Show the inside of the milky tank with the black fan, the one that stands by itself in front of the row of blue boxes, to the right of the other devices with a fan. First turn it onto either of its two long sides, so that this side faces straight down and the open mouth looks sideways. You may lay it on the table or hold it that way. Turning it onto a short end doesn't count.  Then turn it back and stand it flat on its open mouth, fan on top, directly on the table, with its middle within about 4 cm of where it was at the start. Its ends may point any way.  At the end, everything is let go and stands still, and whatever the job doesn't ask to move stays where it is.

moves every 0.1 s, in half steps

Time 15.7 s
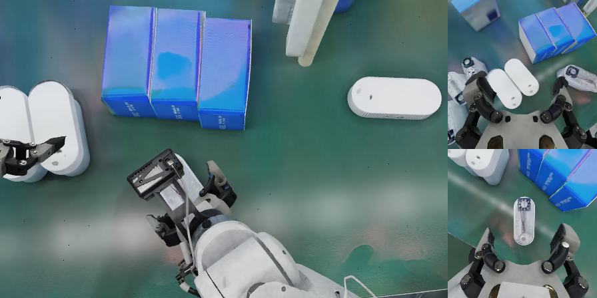C578 R486693276461577550579500561120e576673211 L431680300533559574591500459120e419666179

hold
hold
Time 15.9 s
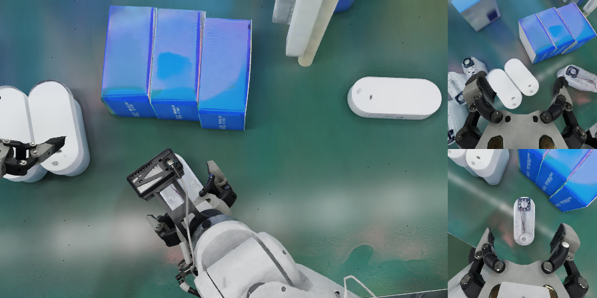C578 R486693276461577550579500561120e575673211 L431680300533559574591500459120e419666179

hold
hold
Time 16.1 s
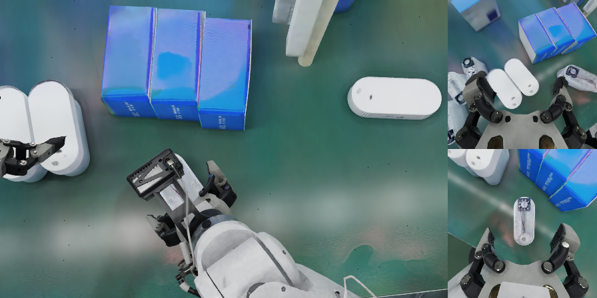C578 R486693276461577550579500561120e575673211 L431680300533559574591500459120e419666179

hold
hold
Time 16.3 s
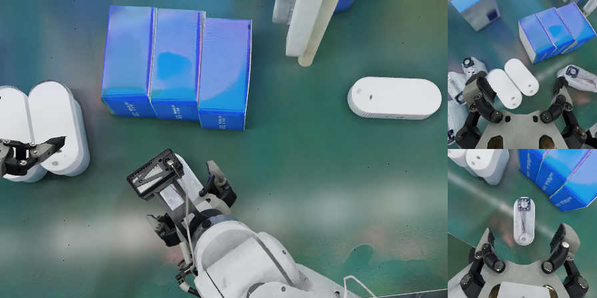C578 R486693276461577550579500561120e575673211 L431680300533559574591500459120e419666179

hold
hold
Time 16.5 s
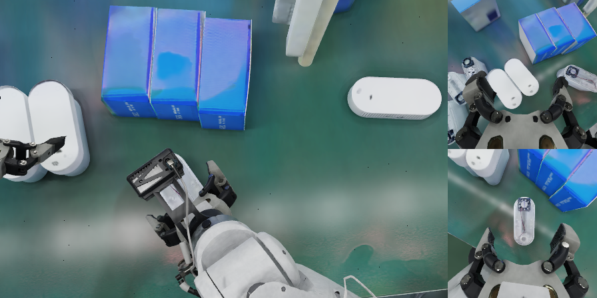C578 R486693276461577550579500561120e575673211 L431680300533559574591500459120e419666179

done
